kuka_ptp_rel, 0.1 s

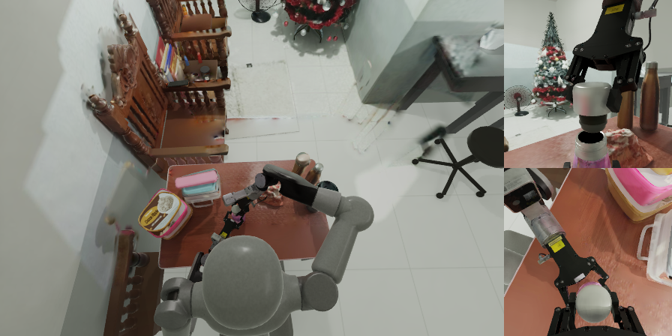R joints 96 35 -97 -97 50 28 59, 342 37 236, -23 55 -80, 92 38 0, 42. L joints 34 12 16 -114 0 -13 -15, 340 44 136, 83 -55 0, -55 -83 0, 53. Camera 75 -38 1291, 41 -1 -91, -6 -100 -2

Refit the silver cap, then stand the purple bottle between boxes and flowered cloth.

R: PTP_REL {A1 0.02, A2 0.09, A3 0.03, A4 -0.11, A5 0.03, A6 0.08, A7 -0.02}
R: GRIP(0.0)
L: GRIP(13.0)
